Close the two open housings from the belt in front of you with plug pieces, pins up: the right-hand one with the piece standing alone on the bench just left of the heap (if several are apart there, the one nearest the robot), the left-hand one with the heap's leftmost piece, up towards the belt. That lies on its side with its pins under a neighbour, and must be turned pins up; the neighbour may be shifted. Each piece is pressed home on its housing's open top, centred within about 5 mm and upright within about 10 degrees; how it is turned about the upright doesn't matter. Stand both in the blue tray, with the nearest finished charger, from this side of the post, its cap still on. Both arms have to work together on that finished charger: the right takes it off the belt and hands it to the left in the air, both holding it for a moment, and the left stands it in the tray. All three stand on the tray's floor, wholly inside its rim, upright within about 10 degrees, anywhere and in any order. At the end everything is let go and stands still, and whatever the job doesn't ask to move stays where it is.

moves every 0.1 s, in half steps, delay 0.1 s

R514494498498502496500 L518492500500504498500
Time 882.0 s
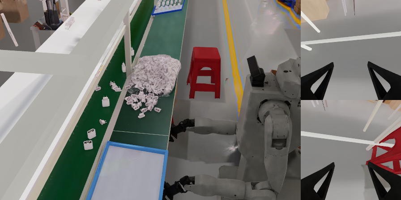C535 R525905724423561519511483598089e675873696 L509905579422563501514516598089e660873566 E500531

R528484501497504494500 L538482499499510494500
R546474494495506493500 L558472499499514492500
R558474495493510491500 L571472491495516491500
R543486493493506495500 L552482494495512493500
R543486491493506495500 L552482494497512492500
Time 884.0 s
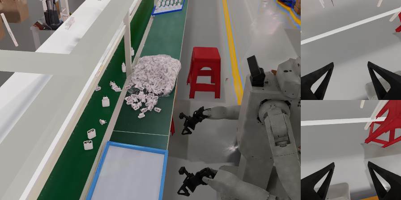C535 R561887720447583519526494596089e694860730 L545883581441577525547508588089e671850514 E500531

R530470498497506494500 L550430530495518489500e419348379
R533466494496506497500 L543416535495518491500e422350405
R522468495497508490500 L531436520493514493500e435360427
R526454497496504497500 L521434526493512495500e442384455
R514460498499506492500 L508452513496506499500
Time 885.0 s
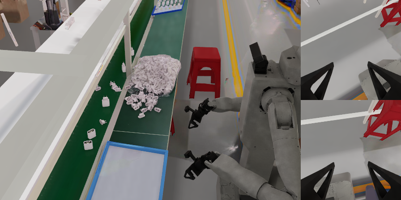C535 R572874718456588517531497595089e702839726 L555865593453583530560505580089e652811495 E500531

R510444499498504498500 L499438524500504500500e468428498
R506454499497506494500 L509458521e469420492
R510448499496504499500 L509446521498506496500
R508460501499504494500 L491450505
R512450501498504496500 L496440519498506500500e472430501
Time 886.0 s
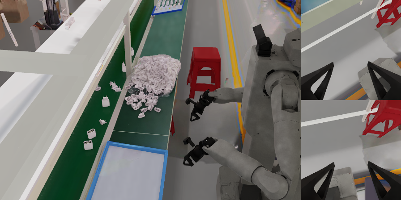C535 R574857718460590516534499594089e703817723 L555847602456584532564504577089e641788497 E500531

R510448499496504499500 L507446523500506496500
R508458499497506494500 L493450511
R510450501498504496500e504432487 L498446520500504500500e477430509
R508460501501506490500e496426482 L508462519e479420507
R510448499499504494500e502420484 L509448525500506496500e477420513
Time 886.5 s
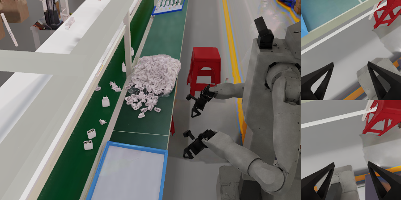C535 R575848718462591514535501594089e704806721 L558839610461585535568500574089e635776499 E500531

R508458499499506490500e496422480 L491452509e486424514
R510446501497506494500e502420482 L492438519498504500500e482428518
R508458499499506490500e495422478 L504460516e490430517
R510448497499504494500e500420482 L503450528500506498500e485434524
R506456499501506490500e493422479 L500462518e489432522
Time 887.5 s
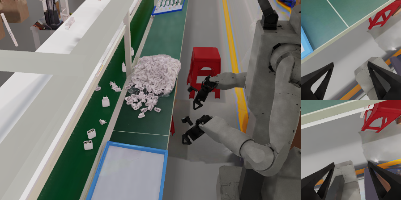C535 R578831717467594512539502592089e704782718 L554822620463586536570500571089e623754507 E500531

R506456499499506492500e492422483 L493466521e487434528
R510444499499506490492e500420482 L477458529498502500494e478438537
R514432498498504496492e506416485 L469452544498502500494e470442548
R512446501501506490500e500418484 L480462535e477438541
R512446501501504494490e502418482 L475460541e477438545
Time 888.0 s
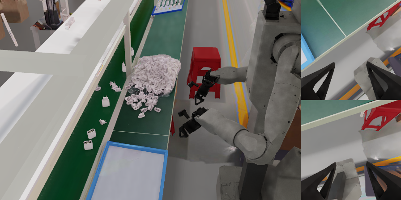C535 R580822716469595511540503592081e704771716 L549816628465586536572500570083e617746513 E500531

R508462501501506490490e492422481 L484476520e488434532
R510452499501506490494e496420482 L475476525e483436542
R508458497501504492500e491424479 L485474522e486436536
R510456499501504494490e501438488 L470468538500502500494e479454543
R510454499500504496490e503438488 L461466545500502500494e472456552
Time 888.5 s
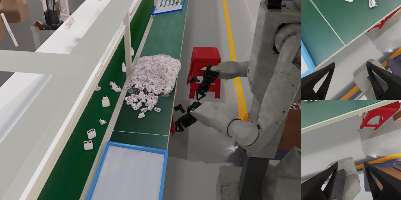C535 R582814717473596511542501591066e705758714 L543811636466586537572499569081e610737523 E500531

R508464497500504496494 L472476532
R508466497500502498490 L471468540
R508470499500502498489 L471474542
R508474501502502500494 L473484527
R508478501502502500491 L480484531500502500494e467468528
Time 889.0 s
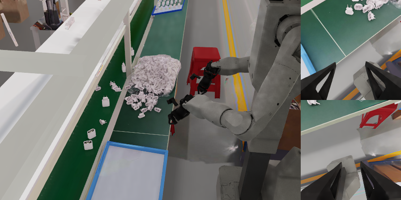C535 R583808716474596511543501590048e705751713 L534807644466587536572499570077e604731532 E500531

R510482499500502498491 L481486525500500500494e467468524
R508480499500502498495 L476484517
R508484499 L476480517
R508488501 L488490514
R504484501500502500495e504484498 L495492509e481474508
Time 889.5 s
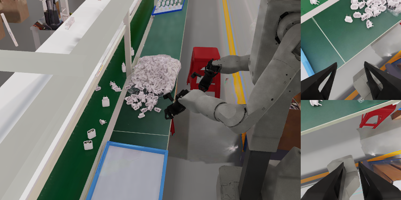C535 R584805716475596511543501591039e706747713 L529804650465586537572499570071e598727539 E500531

R504488501500502500495e506494497 L499494506e478478505
R504492501 L493494507
R506494501 L482490504
R506490499 L489492507
R506490499 L499496506
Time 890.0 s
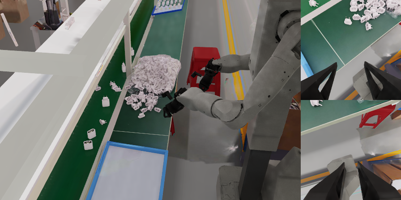C535 R585804716475596511542501591034e706746713 L527802653466587537572499569071e595724541 E500531

R504494501 Le488488499
R504496501 L503504496e489488495
R502496502 L499500492
R502496504 L499498492
R504496503 L503502494
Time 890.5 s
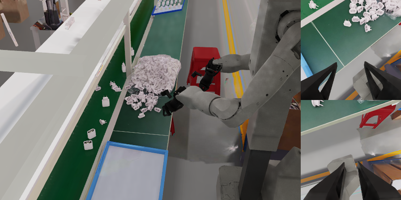C535 R585804715475596511542501591034e707746713 L526802655466586537572499569071e593722542 E500531

R502496502 L505504493
R502496502 L505504493
R502496502 L505504493
R502496504 L505504493
R502496504 L505502495
R504496501 L503500496
R502496500 L501500496
R502496500
R500496500
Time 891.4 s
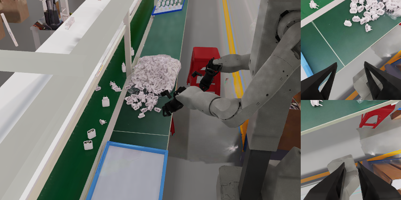C535 R585804716475596511543501590034e707745713 L526802654466587537572499569071e592722542 E500531

R500496500
R500496500
R500496500
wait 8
R500498500500500500500 B505502500
B509504500
B514505500
L500496500 B517507500
L500496500 B518508500
B519508500
B519508500
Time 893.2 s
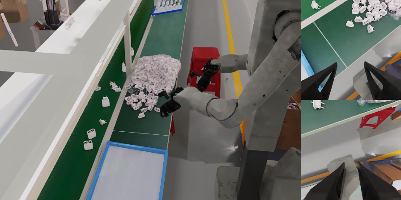C535 R581804715475596511543501590034e702745712 L522802653466587537572499569071e588722541 E500531

B519508500
B519508500
B519508500
B518508500
B518508500
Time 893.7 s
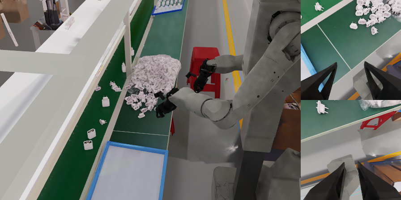C535 R575804713475596511543501590034e697745710 L516802651466587537572499569071e582722539 E500531

B518509500
B519509500
B519509500
B519508500
B519508500
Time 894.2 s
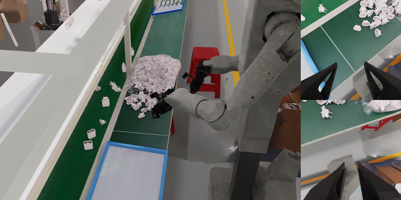C535 R568804711475596511543501590034e690745708 L509802649466587537572499569071e576722537 E500531

B518508500
B518508500
B518508500
B519508500
B519508500
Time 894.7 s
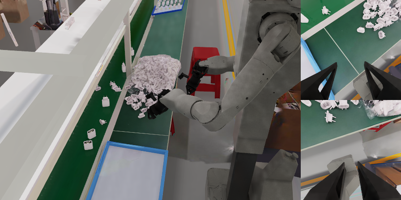C535 R562804710475596511543501590034e684745707 L503802648466587537572499569071e569722536 E500531

B519508500
B519509500
B519509500
B519509500
B519508500
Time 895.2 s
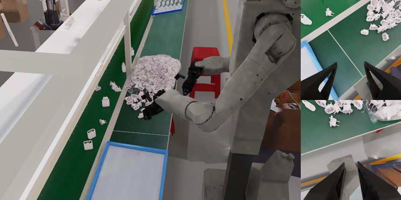C535 R556804708475596511543501590034e678745705 L497802646466587537572499569071e563722534 E500531

B518508500
B518508500
B518508500
B518508500
B519508500
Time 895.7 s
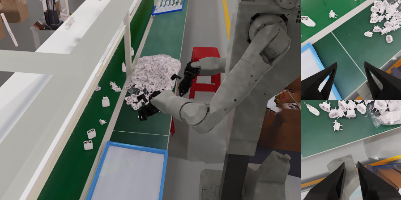C535 R550804706475596511543501590034e671745703 L491802644466587537572499569071e557722532 E500531

B519508500
B519508500
B519508500
B519509500
B518509500
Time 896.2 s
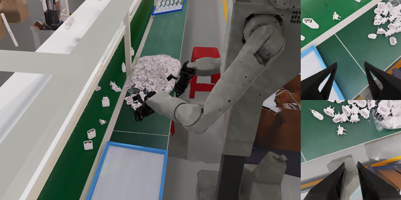C535 R544804705475596511543501590034e665745702 L485802643466587537572499569071e551722531 E500531

B518509500
B518508500
B519508500
B519508500
B519508500
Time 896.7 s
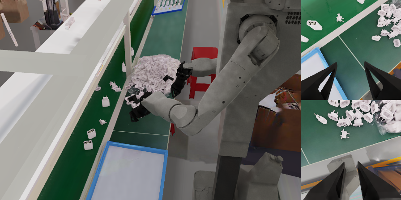C535 R537804703475596511543501590034e659745700 L478802641466587537572499569071e545722529 E500531

B519508500
B519508500
B518508500
B518508500
B518509500
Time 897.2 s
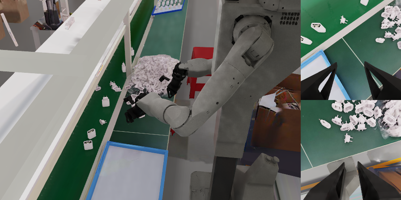C535 R532804702475596511543501590034e653745699 L473802639466587537572499569071e539722528 E500531

B519509500
B519509500
B519508500
B519508500
B519508500
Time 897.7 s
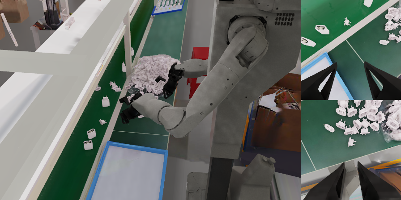C535 R525804700475596511543501590034e647745697 L466802638466587537572499569071e532722526 E500531

B518508500
B518508500
B518508500
B519508500
B519508500
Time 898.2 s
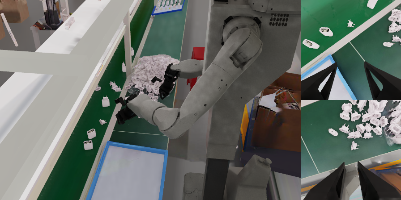C535 R519804698475596511543501590034e641745695 L460802636466587537572499569071e526722524 E500531

B519508500
B519509500
B519509500
B519509500
B519508500
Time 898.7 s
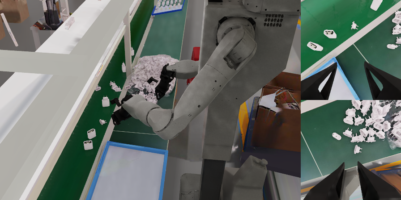C535 R513804696475596511543501590034e634745693 L454802634466587537572499569071e520722522 E500531

B518508500
B518508500
B518508500
B518508500
B519508500
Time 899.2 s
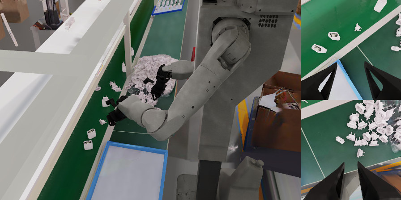C535 R507804695475596511543501590034e629745692 L448802633466587537572499569071e514722521 E500531

B519508500
B519508500
B519509500
B519509500
B519509500
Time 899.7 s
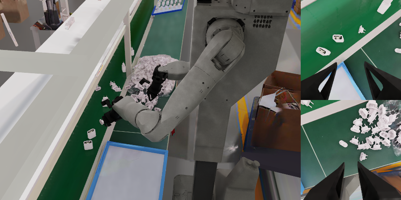C535 R501804693475596511543501590034e623745690 L442802631466587537572499569071e508722519 E500531

B514506500
B509504500
B505502500
hold
hold
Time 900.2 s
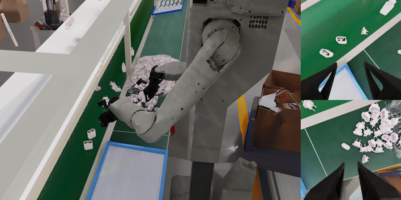C535 R497804692475596511543501590034e619745689 L438802630466587537572499569071e504722518 E500536

hold
hold
E499644
E500644
E500604
E500530
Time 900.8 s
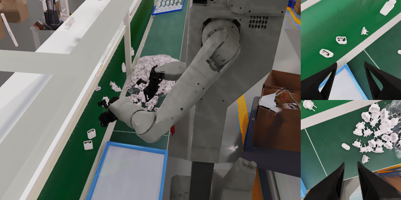C535 R497804692475596511543501590034e618745690 L438802630466587537572499569071e504722518 E500555

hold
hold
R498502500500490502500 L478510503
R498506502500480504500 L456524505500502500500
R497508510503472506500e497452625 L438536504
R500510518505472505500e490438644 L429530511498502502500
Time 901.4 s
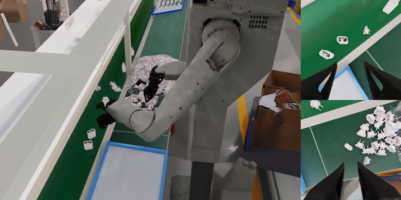C535 R496804691471595508536503593034e618743695 L434807629467587537572499569071e503722521 E500560

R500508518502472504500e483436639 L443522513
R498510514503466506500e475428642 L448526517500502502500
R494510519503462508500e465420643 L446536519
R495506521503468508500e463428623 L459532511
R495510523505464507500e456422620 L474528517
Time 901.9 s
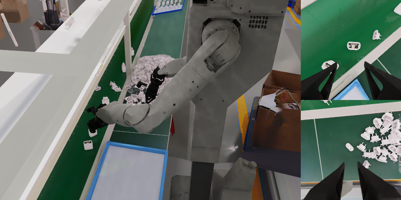C535 R496807691467594502517504598034e615732719 L420815631467587537573499568071e498722532 E500560

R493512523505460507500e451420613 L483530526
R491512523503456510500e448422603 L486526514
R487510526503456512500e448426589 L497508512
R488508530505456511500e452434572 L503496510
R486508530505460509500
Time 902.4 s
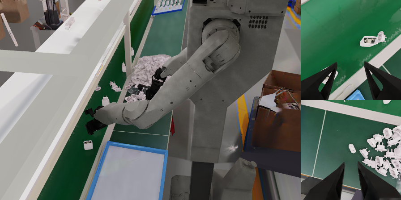C535 R496811691462592490485505599034e607719738 L417820635466587537573499568071e497723540 E500560

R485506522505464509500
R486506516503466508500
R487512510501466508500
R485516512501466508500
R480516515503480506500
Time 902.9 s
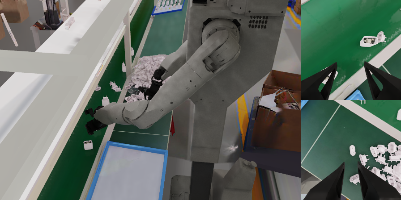C535 R494816693461589476451502587034e599711746 L417820635466587537573499568071e497723540 E500560

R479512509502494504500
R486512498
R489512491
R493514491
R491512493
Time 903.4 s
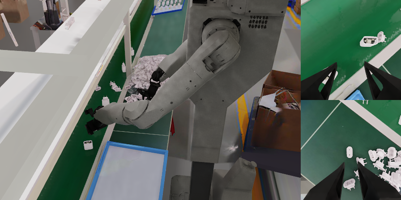C535 R492819694460589477449500586034e596713746 L417820635466587537573500568071e497723540 E500560

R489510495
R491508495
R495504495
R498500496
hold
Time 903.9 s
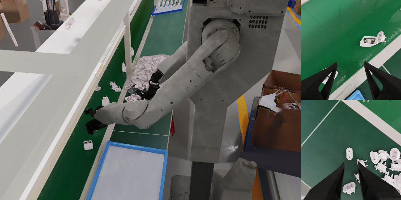C535 R490821694460589477449500586034e595715744 L417820635466587537573500568071e497723540 E500560

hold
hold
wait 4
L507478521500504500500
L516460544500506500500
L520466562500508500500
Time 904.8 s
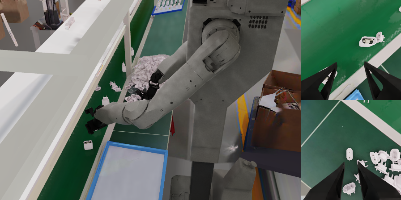C535 R490821694460589476449500586034e595715744 L418819636467587537574500567071e496723541 E500560

L520484566500508500500
L520496562500506500500
L520502548
L511500527500502500500
L504508516
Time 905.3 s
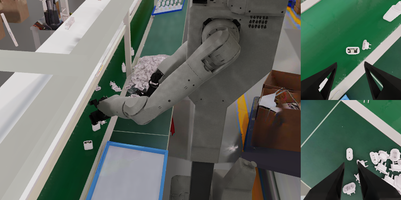C535 R490821694460589476449500586034e595715744 L422814651468586540578499563071e495723548 E500560

L497518506
L497520506
L502514514
L502510518
L502510516500502498500
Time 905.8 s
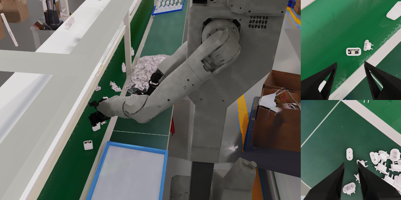C535 R490821694460589476449500586034e595715744 L420818651468586539577500564071e495723551 E500560

L501512512
L499508508
L499502504
L500500504
hold
